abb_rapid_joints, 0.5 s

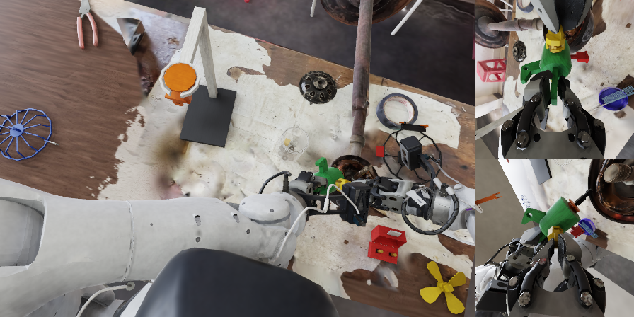R joints -89 49 86 -107 103 2 62, 365 -212 250, 12 78 -61, -28 -57 -78, 4. L joints 105 89 -151 -113 -39 14 -26, 348 -133 245, 54 -42 -73, -84 -25 -48, 9. Camera 203 4 833, 27 7 -96, 26 -97 0
T_ROB_R: MoveAbsJ [-89.5,48.8,85.9,-107.5,103.3,2.4,62.2], vmax, fine, tool0;
T_ROB_R: g_MoveTo 4.3;
T_ROB_L: MoveAbsJ [105.3,89.2,-150.7,-113.1,-39.2,14.1,-25.5], vmax, fine, tool0;
T_ROB_L: g_MoveTo 8.7;

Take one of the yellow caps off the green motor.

T_ROB_R: MoveAbsJ [-88.0,39.5,91.6,-107.3,71.6,-30.3,57.4], vmax, fine, tool0;
T_ROB_R: g_MoveTo 0.0;
T_ROB_L: MoveAbsJ [105.3,89.1,-150.7,-113.2,-39.1,14.2,-25.4], vmax, fine, tool0;
T_ROB_L: g_MoveTo 0.0;
